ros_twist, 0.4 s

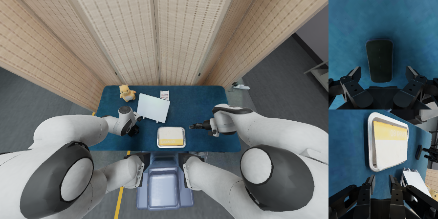R 297 -237 111, -1 75 -67, 0 67 75, 28. L 279 282 50, -21 14 -97, -57 -82 1, 85. Camera 140 -15 884, 38 2 -93, 2 -100 -1

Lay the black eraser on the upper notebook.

right_twist: {linear: {x: 0.000, y: 0.000, z: 0.000}, angular: {x: 0.00, y: 0.00, z: 0.00}}
right_gripper: {position: 0.028}
left_twist: {linear: {x: 0.011, y: 0.013, z: -0.056}, angular: {x: 0.01, y: 0.00, z: 0.08}}
left_gripper: {position: 0.085}
